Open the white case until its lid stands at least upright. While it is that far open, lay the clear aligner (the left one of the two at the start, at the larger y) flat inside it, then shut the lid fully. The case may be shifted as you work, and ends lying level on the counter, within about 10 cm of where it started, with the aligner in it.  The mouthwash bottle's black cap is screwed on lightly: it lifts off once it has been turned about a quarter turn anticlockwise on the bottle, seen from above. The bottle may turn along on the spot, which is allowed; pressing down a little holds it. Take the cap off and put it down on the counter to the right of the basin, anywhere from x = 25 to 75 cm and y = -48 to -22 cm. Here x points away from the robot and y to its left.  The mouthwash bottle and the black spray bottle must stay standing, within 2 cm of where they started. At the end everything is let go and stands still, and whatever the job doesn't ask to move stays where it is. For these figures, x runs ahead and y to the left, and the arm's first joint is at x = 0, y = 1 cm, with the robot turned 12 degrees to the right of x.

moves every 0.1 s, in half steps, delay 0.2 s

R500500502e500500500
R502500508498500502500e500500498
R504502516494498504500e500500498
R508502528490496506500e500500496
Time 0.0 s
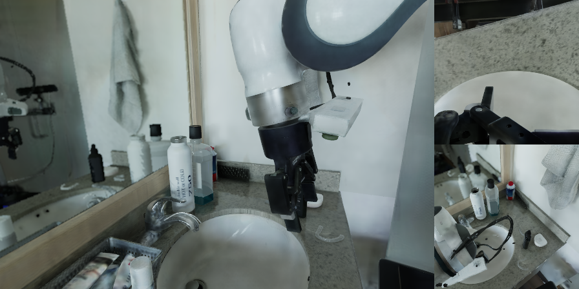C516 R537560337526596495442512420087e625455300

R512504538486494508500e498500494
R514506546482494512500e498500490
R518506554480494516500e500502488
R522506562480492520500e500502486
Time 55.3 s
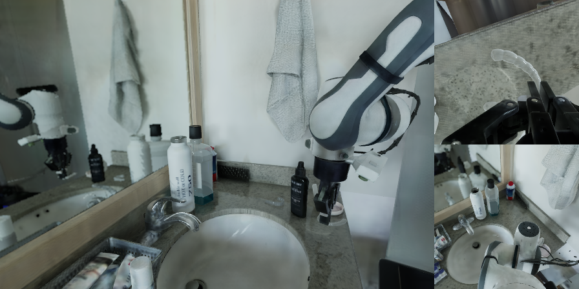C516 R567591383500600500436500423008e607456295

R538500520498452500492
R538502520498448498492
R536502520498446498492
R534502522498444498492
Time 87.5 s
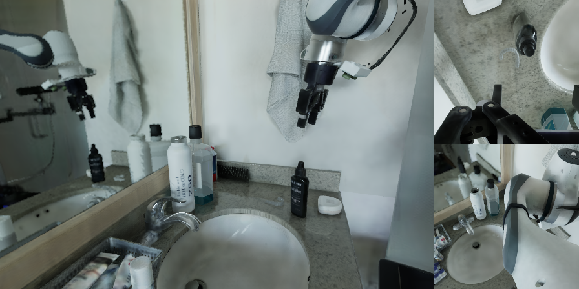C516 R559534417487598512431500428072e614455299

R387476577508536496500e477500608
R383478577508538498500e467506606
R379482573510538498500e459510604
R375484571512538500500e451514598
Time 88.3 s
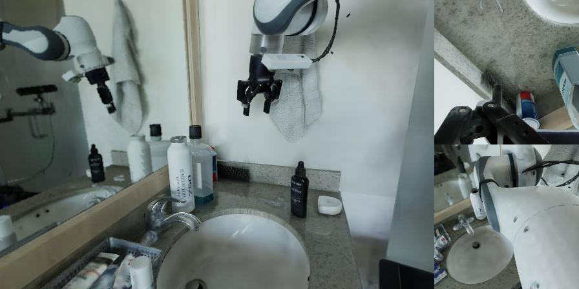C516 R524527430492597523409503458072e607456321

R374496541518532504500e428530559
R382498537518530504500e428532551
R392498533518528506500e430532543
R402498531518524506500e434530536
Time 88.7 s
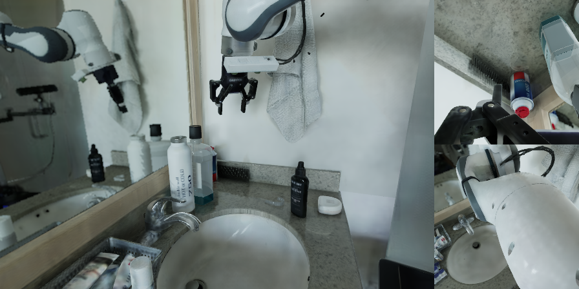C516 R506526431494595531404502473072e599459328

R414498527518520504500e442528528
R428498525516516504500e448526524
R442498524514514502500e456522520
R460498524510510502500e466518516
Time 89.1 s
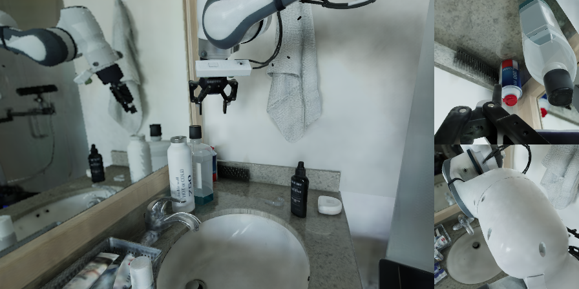C516 R493526431494593537401500484072e592462332

R476500526508506500500e476514514
R488500526508504498500
R494500524506502498500
R496500522506502498500
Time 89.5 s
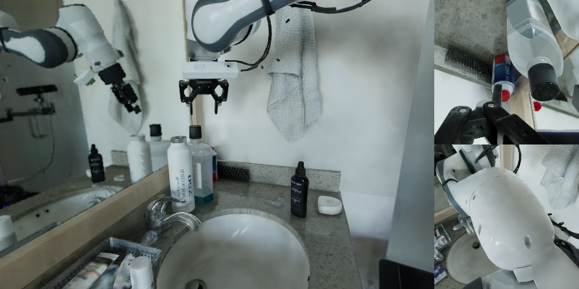C516 R488526432493592539401498487072e589463333

R496502520506502498500
R494502516506502498500
R494504510
R494502506
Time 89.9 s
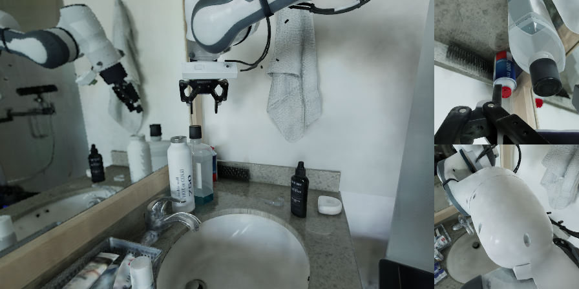C516 R489526434495591541401500488072e588464333

hold
hold
hold
hold
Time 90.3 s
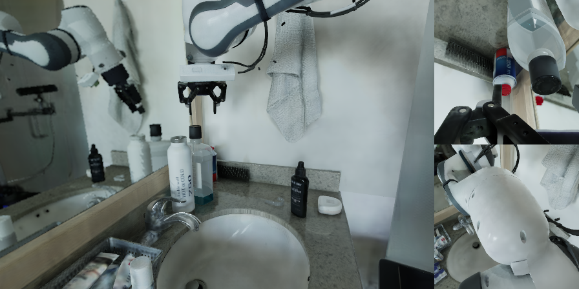C516 R488526435495591542401500488072e587465334

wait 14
R486514518498504500500
R468528536498510500500
R454540552500514500500
R448560562500514498500
R448574564500514498500
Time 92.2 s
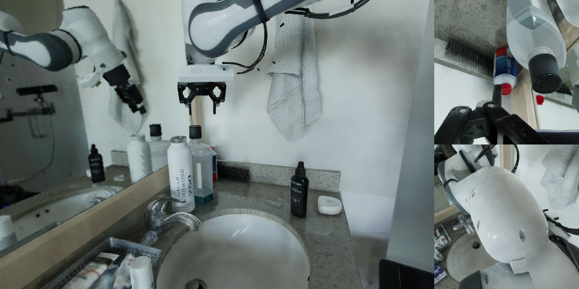C516 R486528437495591542400499491072e585467336

R460572552500510498500
R470562542500506498500
R478544530
R484530524
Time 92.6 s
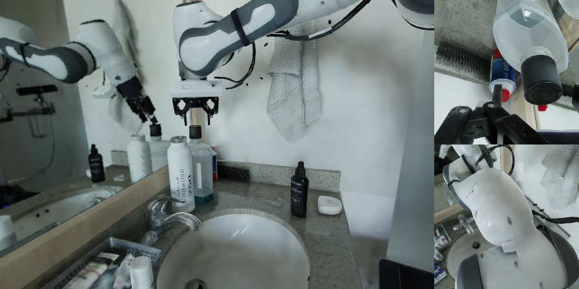C516 R482539443498591542400500495072e578472341

R488516518502502500460
R490508516502502500460
R490504514500502500464
R490504514500502500474
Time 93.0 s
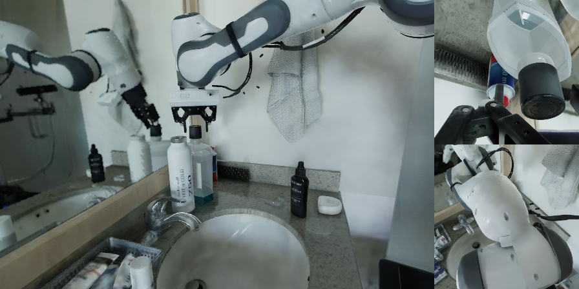C516 R481542444498591542400500495059e576474343

R490504514500502500483
R492506512500502500489
R494506512500502500489
R496506508500502500489
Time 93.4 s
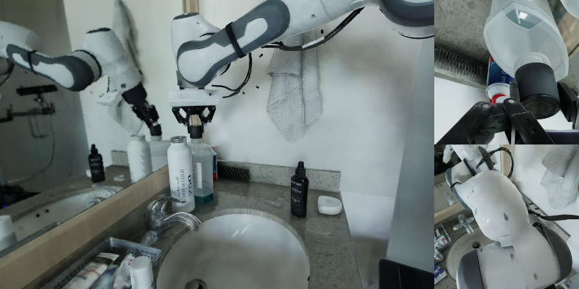C516 R480542445498591542400500495043e576474343

R498506504
R500506502
R502506498
R502506498
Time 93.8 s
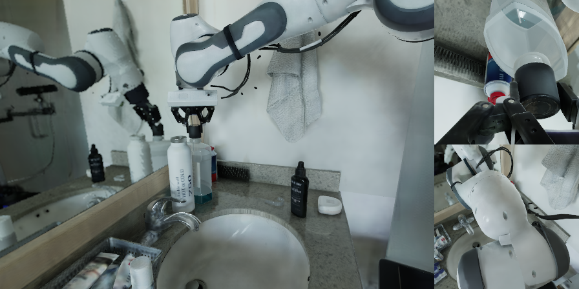C516 R479542446498590543400500496043e575475344

R504514494
R504524492
R500524488498494498490
R494524484498486498490
R492524484498472498490
R488524484498460500490
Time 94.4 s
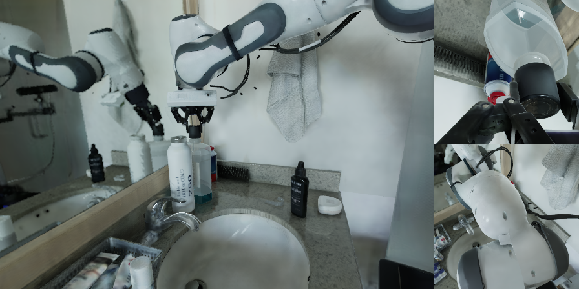C516 R479542446498590543400500496043e575476344

R490522482498450500490
R494522480496444502490
R496524474494440504490
R498524470492438504490
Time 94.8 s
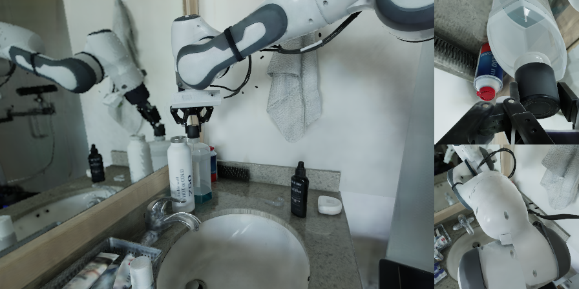C516 R477542447493590544403503477043e577475344

R500524468492438504490
R500524464494438504490
R500524464494438504490
R500524462494438502490
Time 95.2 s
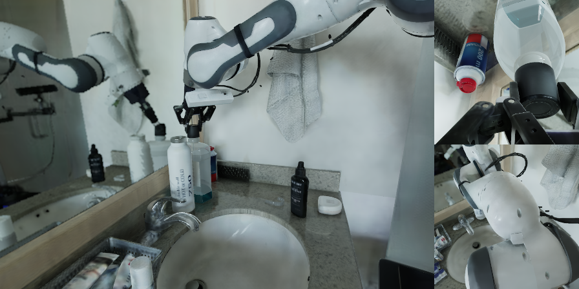C516 R478542447481590539412503452043e581473345

R502524462494438502490
R502524462494438502490
R502524462496438502490
R504524462496438502490
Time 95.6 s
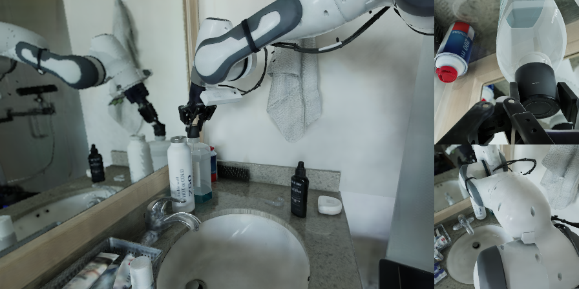C516 R478542447471591531429502429043e585472347

R504524464496440502490
R506524468496444502490
R506522470496448500490
R506522470494450500490
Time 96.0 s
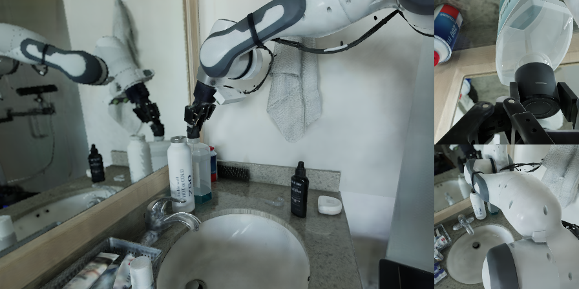C516 R478542446463590523451502413043e588471349

R506522470494450498490
R506522472494450498490
R506522474494450498490
R504524476494450498490
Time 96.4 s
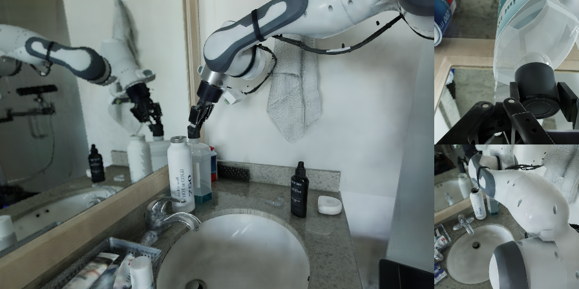C516 R479542445459590515471503404043e589472351

R504524476494450498490
R504522476494450498490
R506524476494450498490
R506522478494450498490
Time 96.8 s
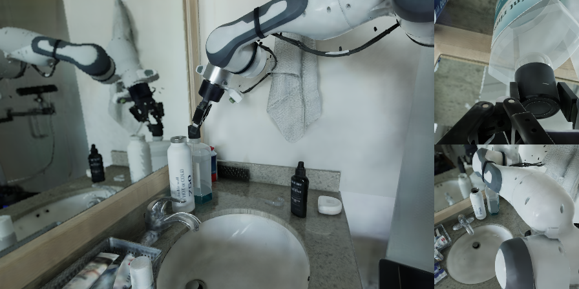C516 R479542445458590506491503400043e590474355

R506522482494450498490
R508522486494452498490
R508522492494458500490
R506522498496464500490
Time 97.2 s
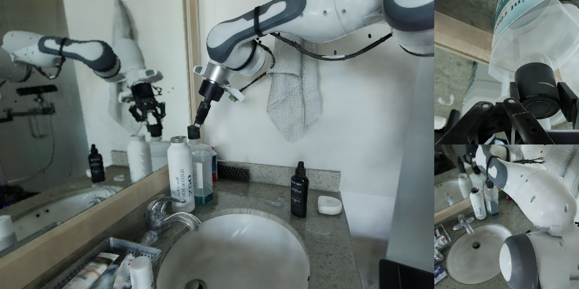C516 R479542443459591496512502401043e589478359

R502516504498474502490
R500510506498482502490
R498494504498486502490
R498478500498488502490
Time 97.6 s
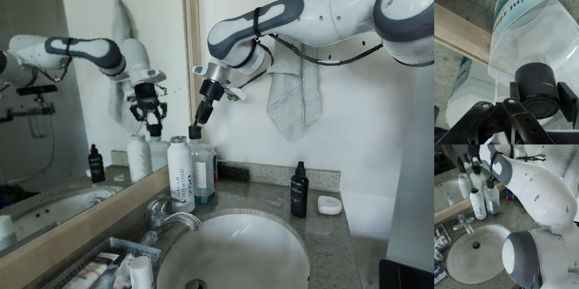C516 R480542444459591491523500403043e588481362

R496478498500490502490
R496478498502492502490
R494480496504492502490
R494480494504492502490
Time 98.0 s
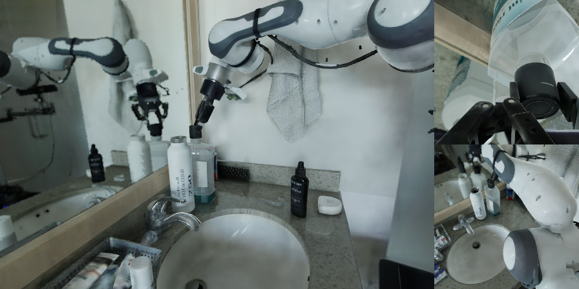C516 R480542445460591488524498403043e588483364

R494480494504492502490
R496480494504494502490
R496480496504494502490
R498486498
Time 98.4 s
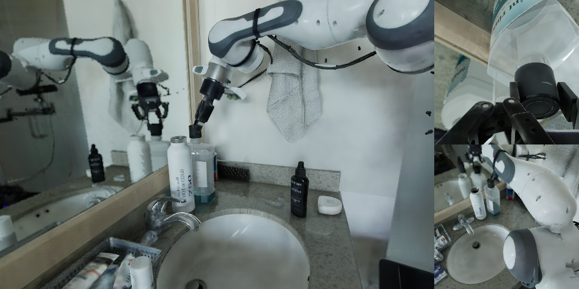C516 R479541444460591488526498403043e588484364

R502492500
R504496500
R504498500
R504498500
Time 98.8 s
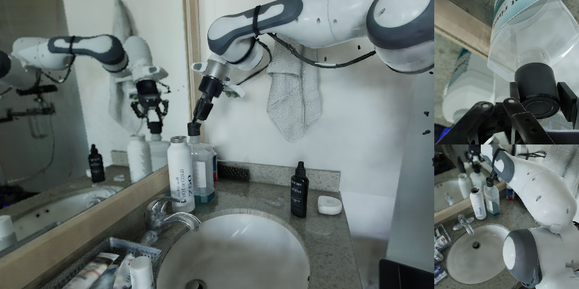C516 R479539444459591488528500404043e587483364

R504498500
R504498500
R504498500
R504498500
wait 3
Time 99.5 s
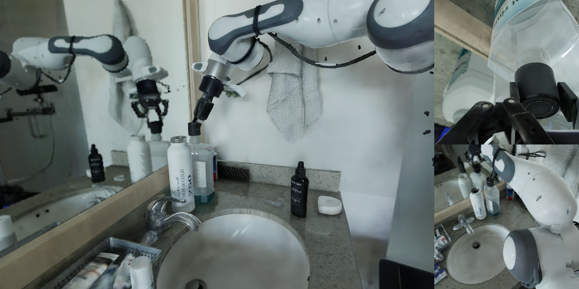C516 R479539445459591488528500404043e588483364

hold
R502502496
R502502496
R502502498
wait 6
R498480500
R498460500
R498442500
R498432502
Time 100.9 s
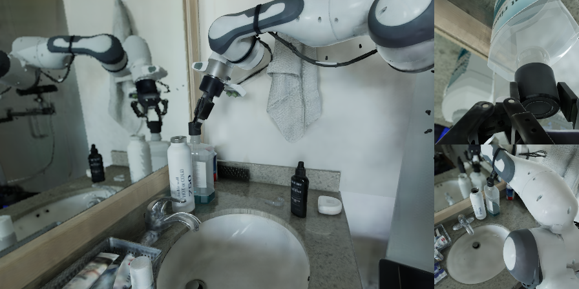C516 R480538444460591488528500404043e588483363

R524436502500520500490
R548446498498536500490
R546466496498534498490
R562482492498542500490
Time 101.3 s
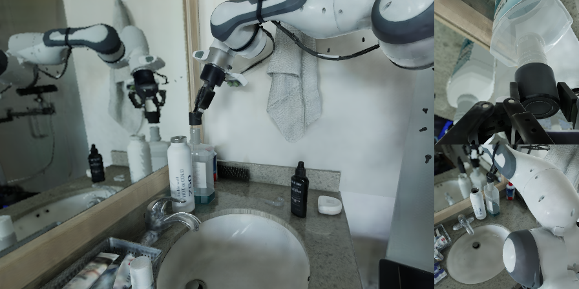C516 R482528444459591491524501403043e590479361

R572494491498548502490
R558502492498540502490
R572512491498546502490
R578518493498552504490
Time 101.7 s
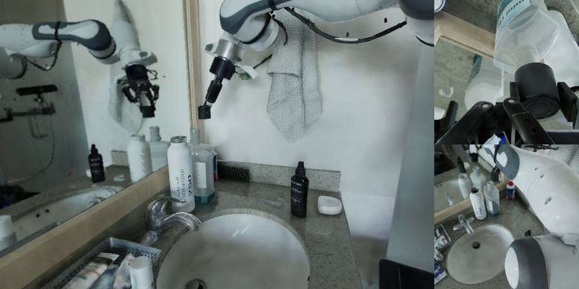C516 R491526444459591498507501400043e596471353

R560514494498542504490
R560532494498546504490
R554546496500552504490
R536540498500542504490
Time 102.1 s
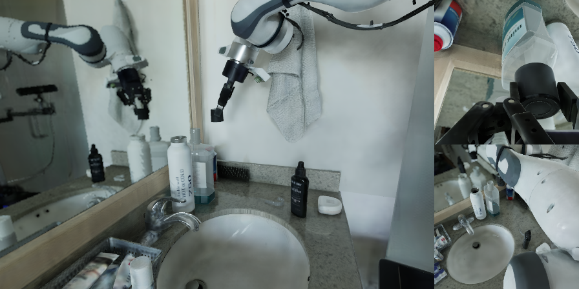C516 R501529444460591506488501401043e600465345

R528552496500544506490
R522560498500550506490
R514546500500542506490
R510556498500528504490
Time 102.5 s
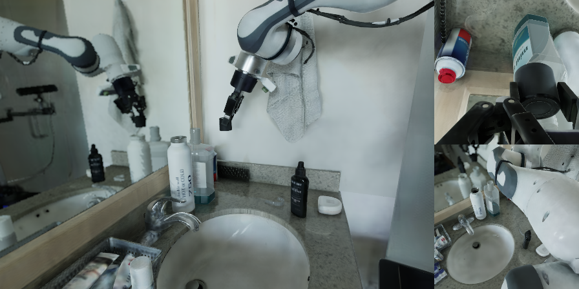C516 R507538444462591514467501406043e602462340

R506560502502516504490
R504572506502510502490
R498558506502508504490
R490564510502506504490
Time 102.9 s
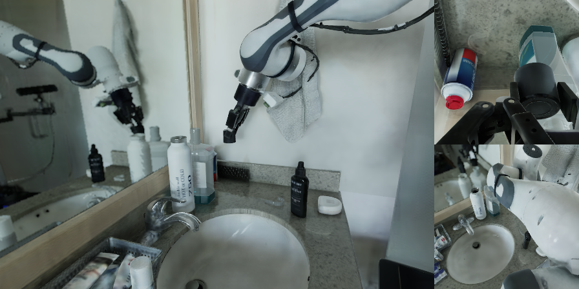C516 R510549442463591517459500409043e603461339

R486572512502506504490
R484584514502504504490
R482570514
R482574516
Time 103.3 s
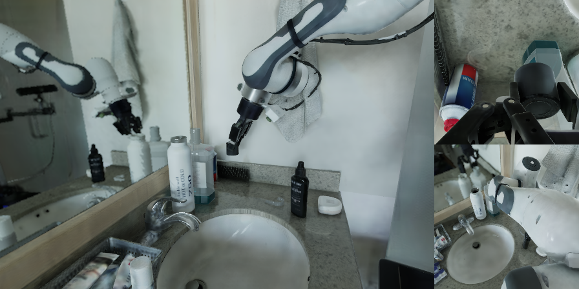C516 R511560441464592517457500410043e602462341

R482576518
R484586518
R484570518
R484574518
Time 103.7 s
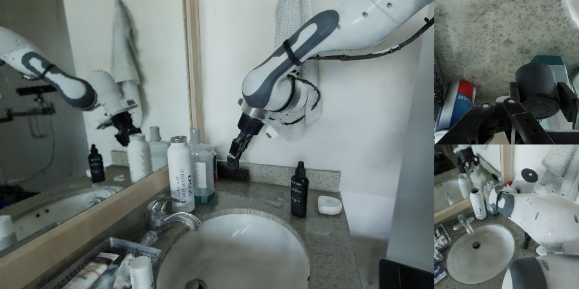C516 R512572441463591517456499410043e601465345

R484578520
R484580520
R482568520
R482560520
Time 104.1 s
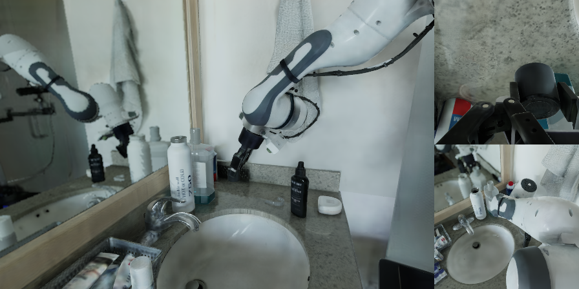C516 R512583441463591517456499410043e599468350

R482550520
R482544520
R484538518
R484534518
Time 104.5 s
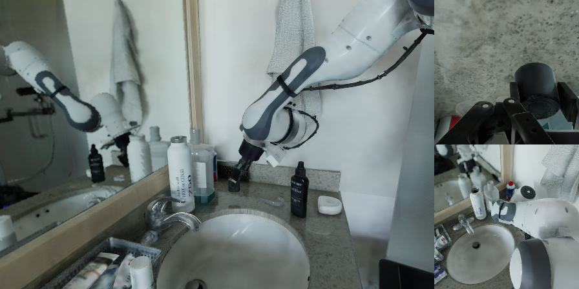C516 R512591441463591517456499410043e598471355

R484528518
R484526518
R484524518
R484522518
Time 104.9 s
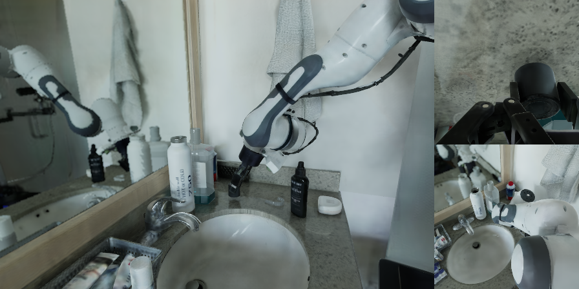C516 R512595441463591517456499410043e597473357

R484524518
R484518518
R484514518
R484508518
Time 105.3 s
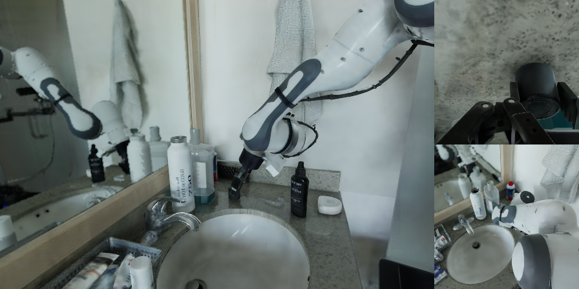C516 R512598441463591517456499410043e597474358

R484506518
R484504516
R486504516
R490504512
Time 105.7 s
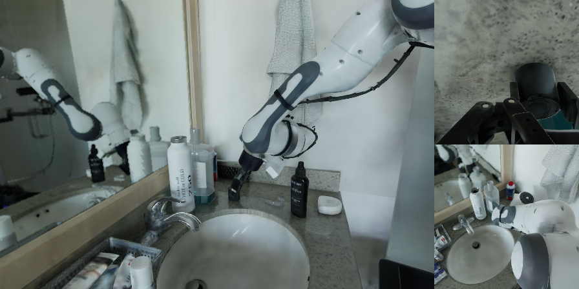C516 R512599442463591518457500410043e596475359

R494504508
R498504504
hold
hold
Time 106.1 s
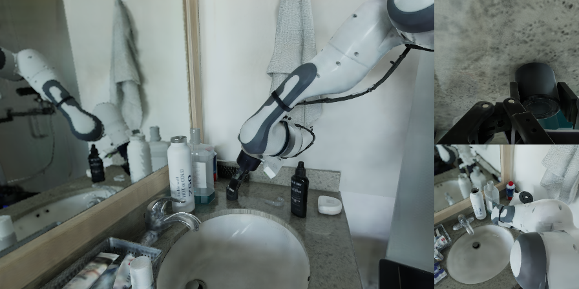C516 R510599443462591519457501410043e595476359

hold
R500504500498502500529
R500504500498502500529
R500504500498502500528
R502500500498500500519
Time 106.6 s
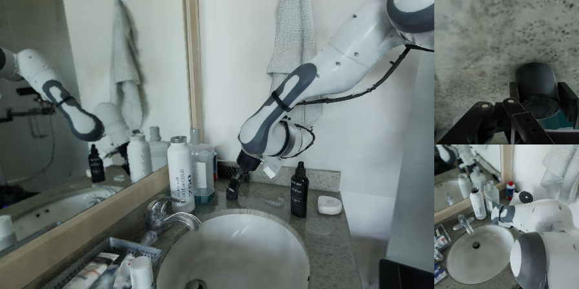C516 R510599444462591519457501410053e595476360

R502494498500500500510
R502492496
R504492496
R504492494
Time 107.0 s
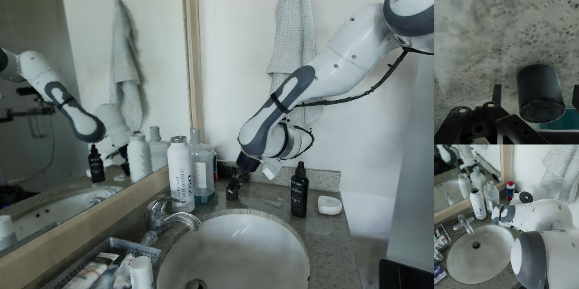C516 R510600444462591519456500410072e595477360

R504492494
R504492494
R504492494
R504494494
R504498492
R506452490
R508406490
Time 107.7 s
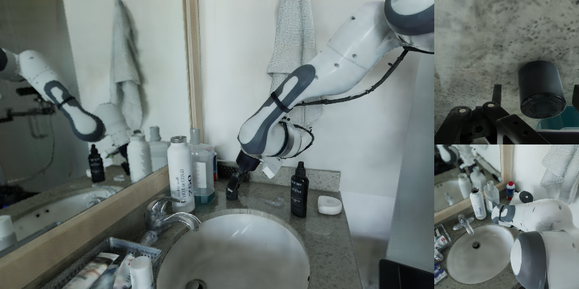C516 R510599444462591519456501410072e596476359

R514364482
R522342472
R530338456
R534344444
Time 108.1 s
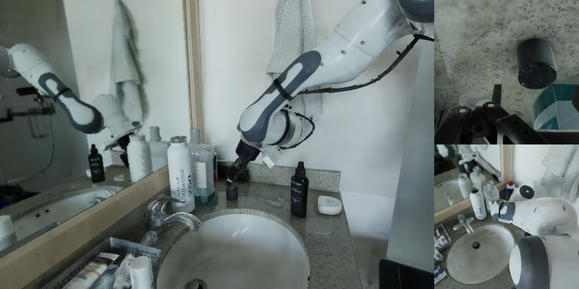C516 R510584444462590520457501410072e598470352

R526396452
R518444464
R510484478
R502506488494502504500
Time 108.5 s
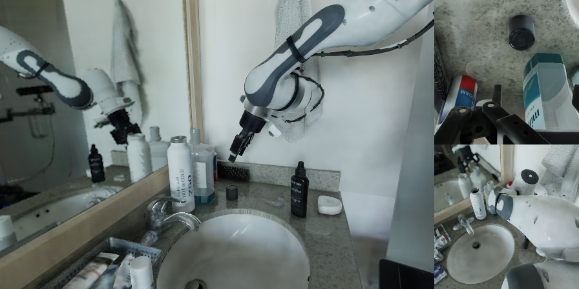C516 R514563439463591521457503410072e602462340

R498510494494502504500
R494506498494500504500
R492502500
R492500502
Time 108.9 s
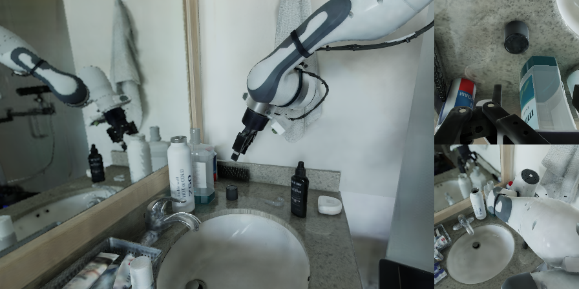C516 R515564437463591520455501411072e603461337

R494500504
R494500506
R494500506
R494500506
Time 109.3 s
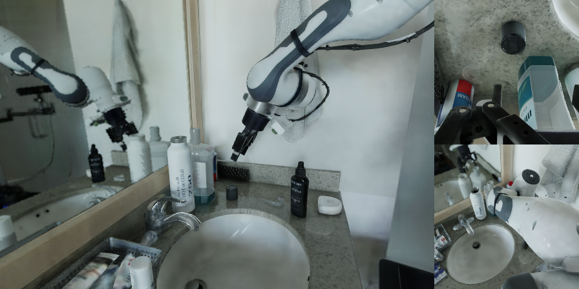C516 R515564437463591519455500410072e603461337

R496500504
R498500504
hold
hold
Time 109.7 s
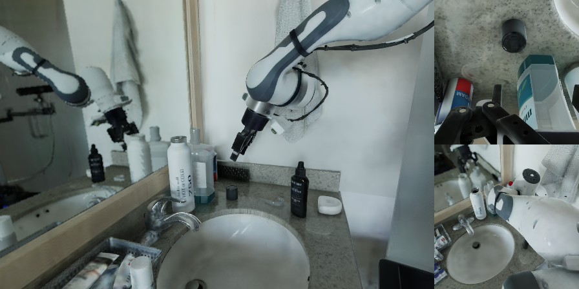C516 R514564437462591518456500410072e603461338

hold
hold
hold
hold
